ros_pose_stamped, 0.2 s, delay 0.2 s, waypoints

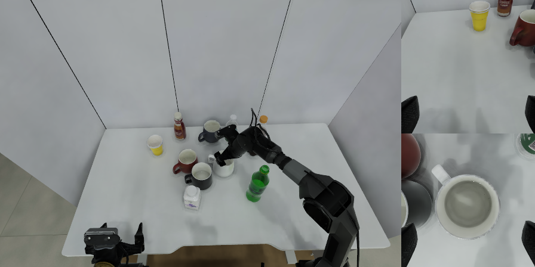R 388 -43 139, 30 18 -94, 50 -87 -1, 100. L 109 311 188, 85 3 -53, 0 -100 -6, 100. Camera -63 68 844, 63 0 -78, -2 -100 -2
right_pose: {position: {x: 0.3876, y: -0.0426, z: 0.1392}, orientation: {x: -0.951, y: -0.253, z: -0.172, w: 0.050}}
right_gripper: {position: 0.0998}
left_pose: {position: {x: 0.1094, y: 0.3112, z: 0.1879}, orientation: {x: -0.873, y: 0.018, z: -0.486, w: 0.027}}
left_gripper: {position: 0.0998}

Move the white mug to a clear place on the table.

right_pose: {position: {x: 0.3978, y: -0.0328, z: 0.1042}, orientation: {x: -0.950, y: -0.255, z: -0.176, w: 0.048}}
